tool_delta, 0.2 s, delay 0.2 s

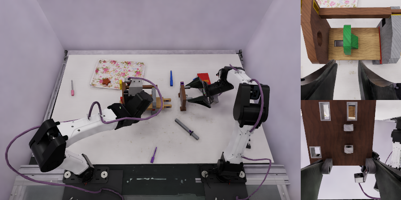R 198 821 548, -82 58 -1, 4 4 -100, 76. L -65 796 488, -3 50 87, 100 0 3, 36. Camera 952, 0 85 53, 100 0 0

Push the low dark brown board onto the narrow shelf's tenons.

R489506519500489506459 L500500500500500500499
